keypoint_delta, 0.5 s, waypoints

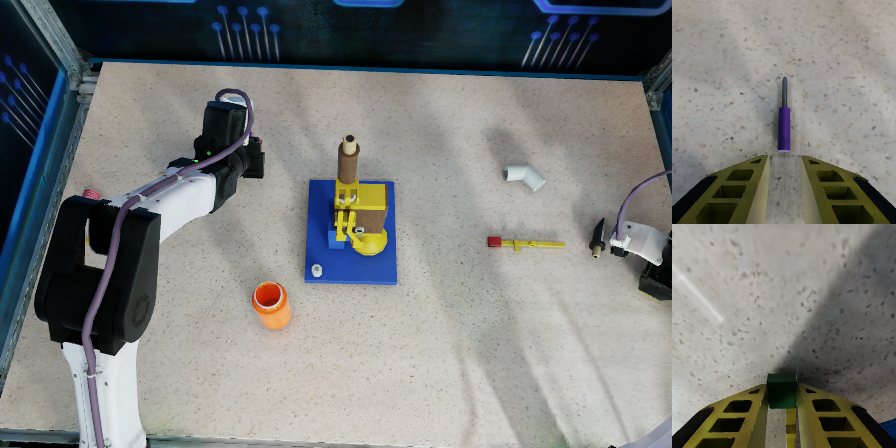R 526 812 279, 6 100 -2, 56 -2 83, 17. L -164 796 527, 4 71 71, 100 0 -6, 18. Camera 826, 1 90 43, 100 -1 0

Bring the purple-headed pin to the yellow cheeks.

R500500500510500514491500486 L500517514497499499506499499
